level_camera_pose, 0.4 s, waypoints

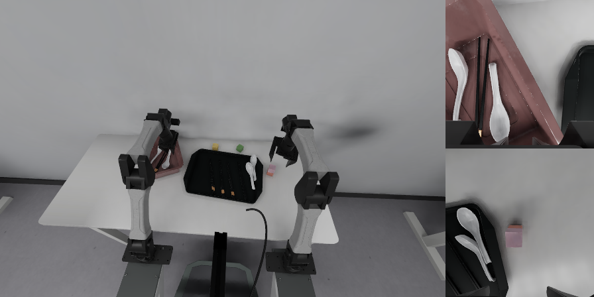R 289 716 485, 3 98 17, 93 4 -36, 74. L -271 762 575, 5 97 23, 99 -2 -15, 30. Camera 883, 1 78 62, 100 -2 0
R572679371503598517593504464074 L432691394505597523599498485030

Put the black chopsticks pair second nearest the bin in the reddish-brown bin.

L472693377500599516600499506031
